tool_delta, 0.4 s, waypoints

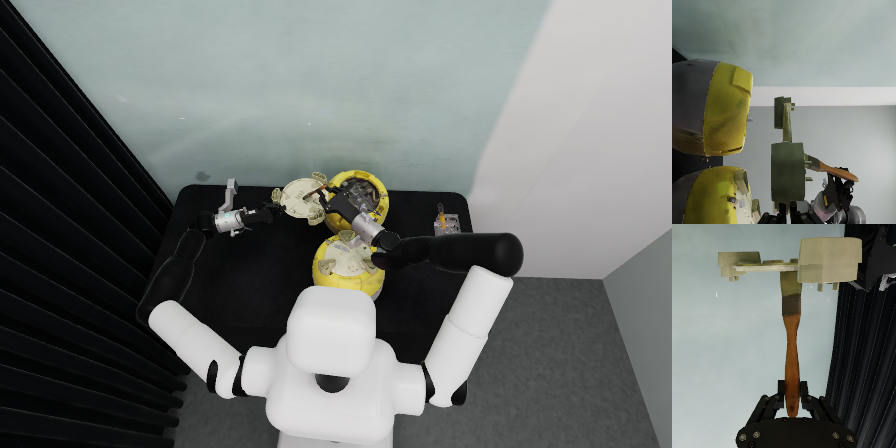R -37 927 700, -70 -3 72, -72 3 -70, 18. L -164 1059 728, 97 -5 23, -5 -100 0, 4. Camera 1346, 0 85 53, 100 0 0

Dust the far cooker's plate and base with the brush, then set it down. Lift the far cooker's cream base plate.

R503460454501501501482 L500500500500500500496
